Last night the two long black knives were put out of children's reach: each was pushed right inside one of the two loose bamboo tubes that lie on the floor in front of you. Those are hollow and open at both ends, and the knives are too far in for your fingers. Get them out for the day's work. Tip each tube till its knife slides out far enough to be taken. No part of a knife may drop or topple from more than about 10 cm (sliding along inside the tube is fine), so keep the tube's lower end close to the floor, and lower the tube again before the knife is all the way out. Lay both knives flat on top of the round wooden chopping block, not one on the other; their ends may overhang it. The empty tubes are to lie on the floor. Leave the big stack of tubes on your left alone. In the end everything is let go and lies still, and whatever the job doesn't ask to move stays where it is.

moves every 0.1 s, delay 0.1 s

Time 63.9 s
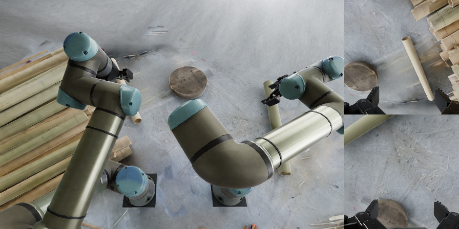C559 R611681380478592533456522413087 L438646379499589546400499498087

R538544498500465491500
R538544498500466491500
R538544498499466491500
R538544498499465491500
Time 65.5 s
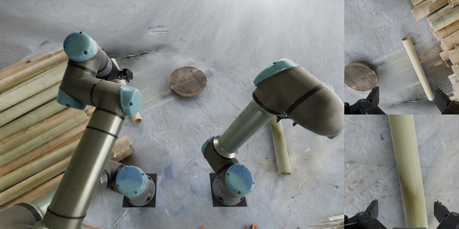C559 R664745378497600500597503476087 L438646379499589546400499498087

R508536499500493498500
R501518499
R500508500
hold
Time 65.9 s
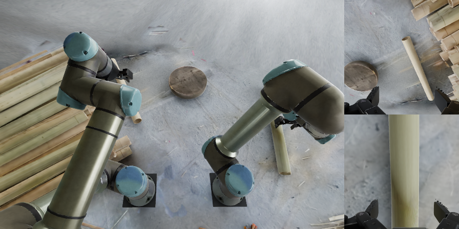C559 R667756377500600500599500486087 L438646379499589546400499498087

hold
R500510496500499500500
R500520492500498500500
R500537492
R501546495
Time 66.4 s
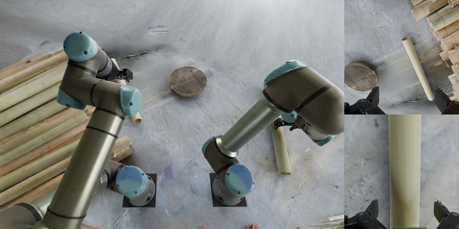C559 R667762376500600500599500488087 L438646379499589546400499498087

R500546498
R500538499
R500525500
R500517500
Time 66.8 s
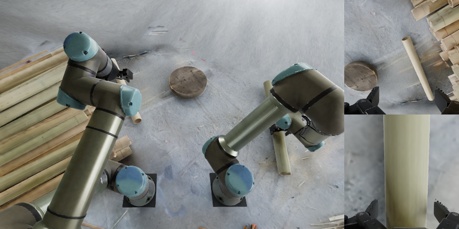C559 R667777375500600500599500488087 L438646379499589546400499498087

R500507500
R500503500
R500499500500499500460
R500499500500499500460
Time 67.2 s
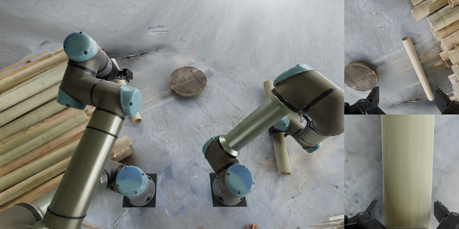C559 R667779375500600500599500488087 L438646379499589546400499498087

R500497500500500500460
R501496500500500500460
R501486500500500500460
R501478500500500500460
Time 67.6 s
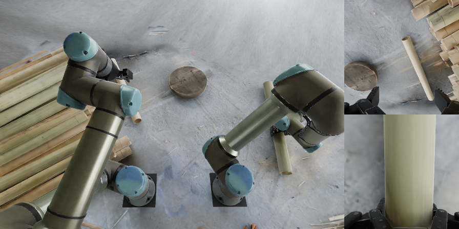C559 R667778375500600500599500489065 L438646379499589546400499498087

R501470500500500499460
R501471500
R501481500
R501491501
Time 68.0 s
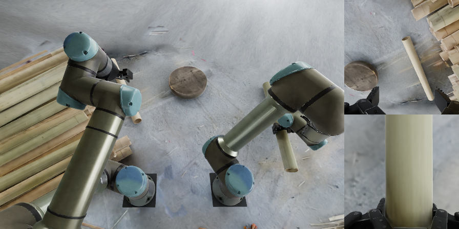C559 R667769375500600499599500488065 L438646379499589546400499498087

R501498501
R501498501
R501498501
R501498501
hold
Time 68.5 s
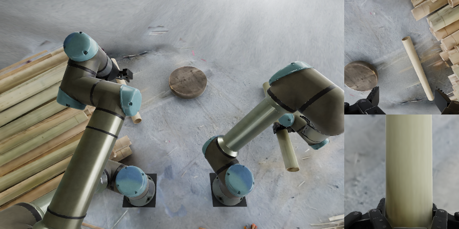C559 R667767375500600499599500489065 L438646379499589546400499498087

hold
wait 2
R497497510500497500490
R493493520500494500490
R486485542500486501490
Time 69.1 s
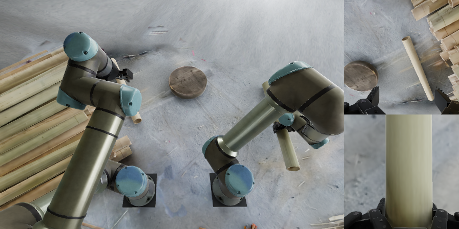C559 R666766378500600499600499492065 L438646379499589546400499498087

R481480557500481501490
R478476569500477500490
R477476569500478500490
R477477568500478500490
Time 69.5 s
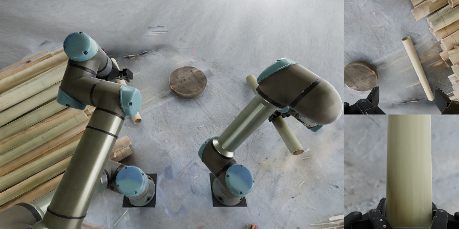C559 R659758401500600500598500518065 L438646379499589546400499498087

R477477569500478501490
R477477569500477500490
R477477569500477500490
R477474565500479500490
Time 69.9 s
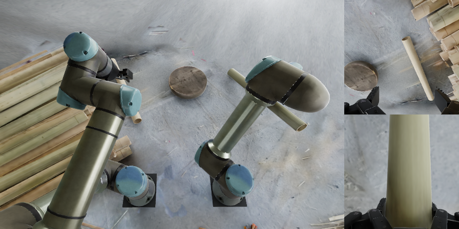C559 R651748427501600500589499546065 L438646379499589546400499498087

R478471562500481501490
R478463554500485501490
R478458548500488500490
R479451536500493500490
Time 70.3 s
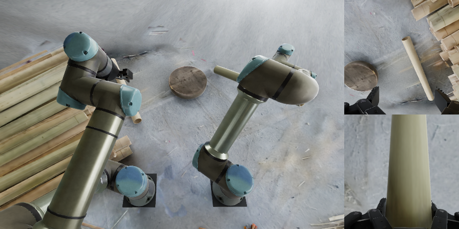C559 R643734448500600500578500563065 L438646379499589546400499498087

R481449530499495500490
R483448522
R483447521499499499490
R484451517498500498490
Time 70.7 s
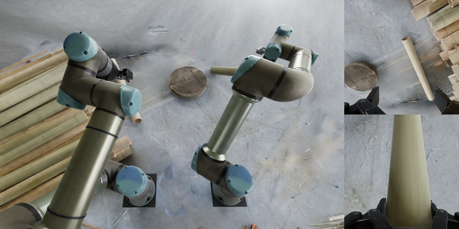C559 R637718456500600499575500567065 L438646379499589546400499498087

R484452518497500497490
R500464501
R515477483500500500490
R529488467502500502490
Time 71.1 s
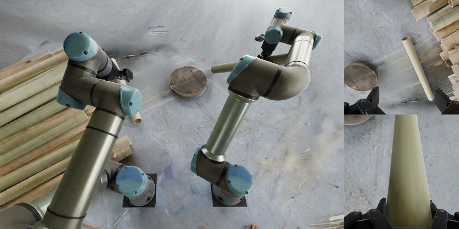C559 R635702458503600496574500567065 L438646379499589546400499498087

R532489466503501503490
R533493465503501503490
R533493465503500502490
R525495473503500502490
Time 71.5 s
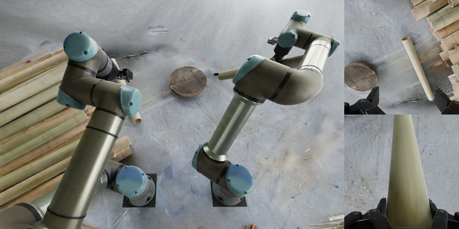C559 R647698446499600500575500566065 L438646379499589546400499498087

R518496480
R508499491
R504500496
hold
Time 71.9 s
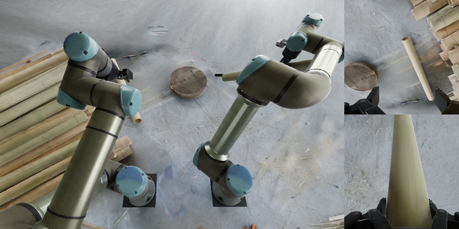C559 R651697441498600502575500566065 L438646379499589546400499498087

hold
R508505492503500502490
R514509485505500505490
R527515469510500509490
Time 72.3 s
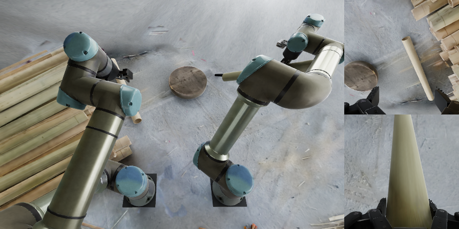C559 R653699438496600505575500566065 L438646379499589546400499498087

R534518461513500512490
R542518452513500511490
R543513452509500508490
R544510451506500505490 L499505504500503501500
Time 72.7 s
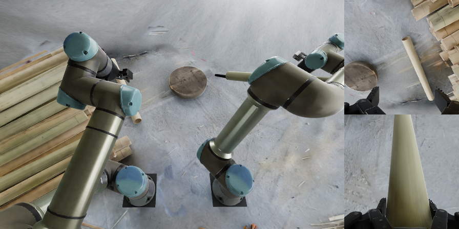C559 R667705423483597519575500566065 L438646379499589546400499498087

R544510450505500504490 L497509507500507502500
R543509450505500504490 L493522517499516504500
R543508450504500504490 L490531524498523505500
R543506450503500504490 L487542533498530507500
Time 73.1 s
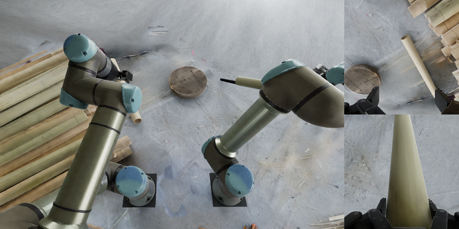C559 R682708406479595524575500566065 L437651383502589546401496511087

R545504450502500503490 L486545535498533508500
R544507450 L485548537498535509500
R544512451 L485547537497534509500
R541522453501500501490 L484547537498534509500
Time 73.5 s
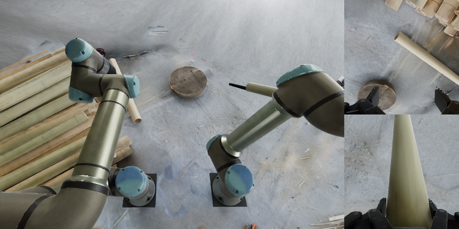C559 R700711386476593526575500567065 L431670398512591540418487556087

R540529455 L485546537498534509500
R537537457 L484547537498535508500
R537539458499500499490 L485546537498535508500
R538541457494500495490 L484546537498535508500
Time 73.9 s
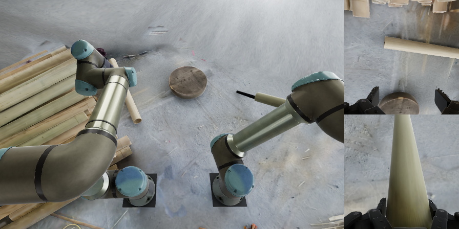C559 R714722369476593527575500566065 L425687412518594530452481586087

R538540457490500491490 L485546537498534509500
R536545460489500490490 L484547537498534509500
R531551462490500491490 L484547537498534509500
R527559468491500493490 L484547537498535508500
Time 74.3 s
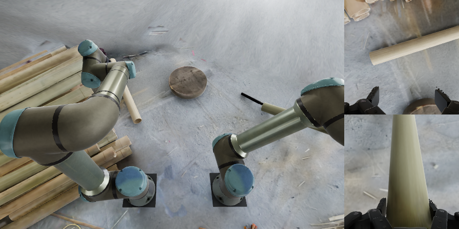C559 R728738355487598515575499567065 L420704425518596520496480598087

R523562471491500493490 L484547537498535508500
R521562475492500494490 L484547536498535509500
R519558476493500494490 L484547536498534509500
R516548480494501496490 L484547537497535509500
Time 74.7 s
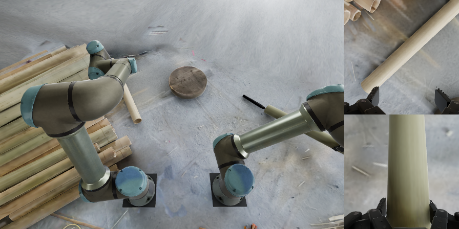C559 R736760345496600505575500567065 L414721439514598510540485590087

R512540484495501497490 L484548537497535508500
R508527489497500498490 L484548537497535509500
R506518492 L484548537498534509500
R502508496 L486550533498531508500
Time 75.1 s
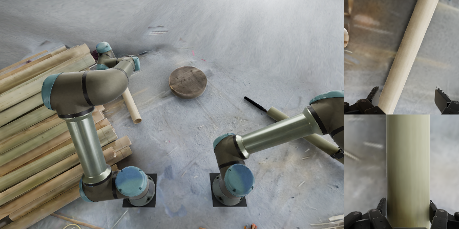C559 R740770341500600501575500566065 L409736451507600503573493568087

R500505498 L488553529498527506500
R500501499499500500524 L493545517499516504500
R500500499499500500524 L497535509500508502500
R499501499499500500524 L500518501
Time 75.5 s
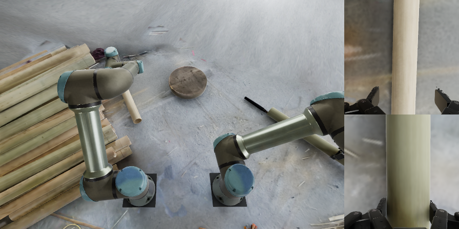C559 R740771340500600500575500566070 L405755460500600501590500543087

R499501501500500500518 L500509500
R499501501500500500505
hold
hold
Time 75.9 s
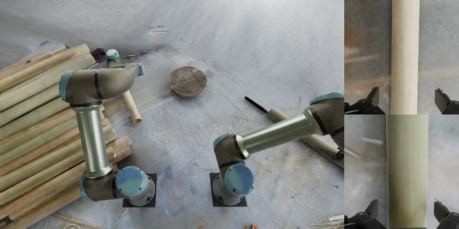C559 R740771340500600500575500566088 L405757460500600500590500543087

L501511500
L501522500
L501538500
L500547499
L500545499
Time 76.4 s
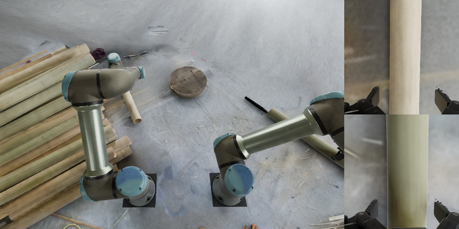C559 R740771340500600500575500566088 L405766460500600500590500543087

L500537499
L500524499
L500516500
L500507500
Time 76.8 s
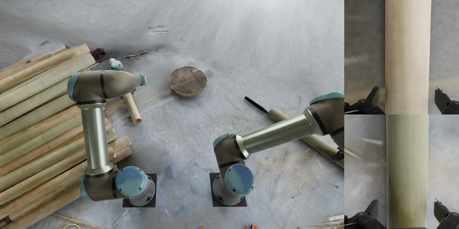C559 R740771340500600500575500566088 L405779460500600500590500543087

L500503500
L500499500500500500460
L500498500500500500460
L500497500500500500460
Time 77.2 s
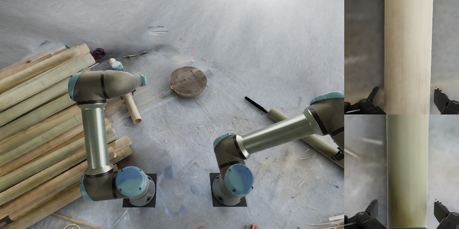C559 R740771340500600500575500566088 L405780460500600500590500543068

L500496501500500500460
L500486501500500500460
L500476501500500500460
L500468502501500500460
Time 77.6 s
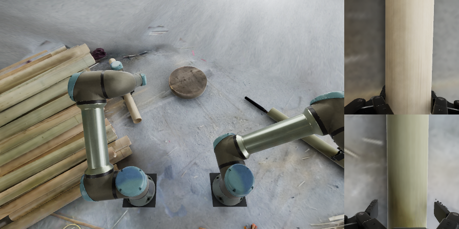C559 R740771340500600500575500566088 L405778459500600499590500543060

L500469502
L500479502
L500490501
L500497501
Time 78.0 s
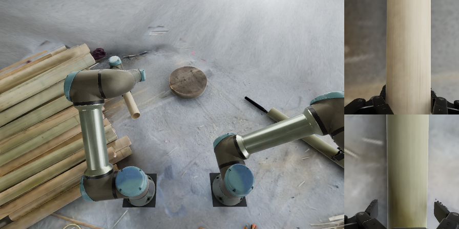C559 R740771340500600500575500566088 L405769459500600500590500543060

L500497501
L500497501
L500497502
L500498501
hold
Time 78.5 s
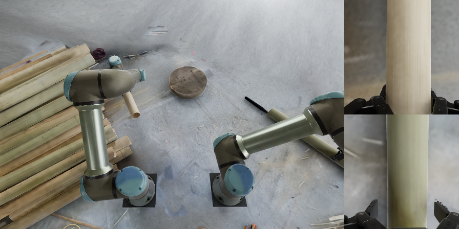C559 R740771340500600500575500566088 L405769460500600500590500543060

hold
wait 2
L507496500500496500490
L514492499500493500490
L531483497500485500490
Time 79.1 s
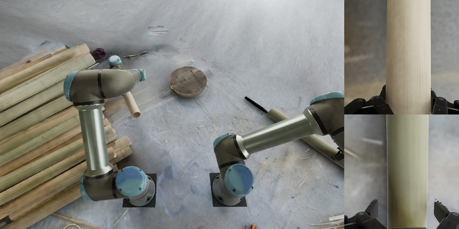C559 R740771340500600500575500566088 L407767460500600500589500546060

L543477495499480500490
L552472495499475500490
L552471495500475500490
L553471495500475500490
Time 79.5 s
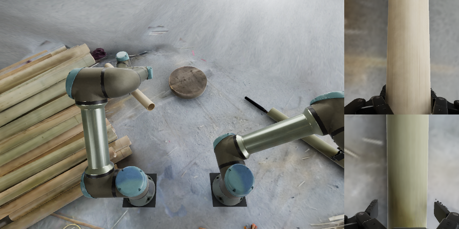C559 R740771340500600500575500566088 L424758458500600500572500569060

L553471495500475500490
L551465496500474500490
L548459496500474500490
L533448499500479500490
